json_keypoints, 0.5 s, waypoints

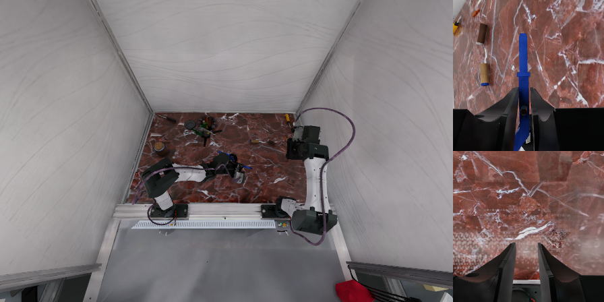R 239 -335 229, 57 1 -82, 1 -100 0, 23. L 227 -98 111, 19 -90 -40, -69 17 -71, 10. Camera -178 4 964, 51 -1 -86, 0 -100 1
{"right": {"points": [170.4, -335.7, 327.7, 238.9, -313.3, 229.4, 239.5, -356.2, 229.4]}, "left": {"points": [204.4, 10.2, 158.2, 216.4, -95.2, 100.0, 237.2, -100.3, 121.5]}}

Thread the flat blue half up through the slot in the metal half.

{"right": {"points": [170.5, -335.7, 327.6, 238.9, -313.3, 229.2, 239.6, -356.2, 229.2]}, "left": {"points": [227.7, 0.2, 169.8, 243.7, -111.3, 127.3, 254.4, -114.3, 143.9]}}
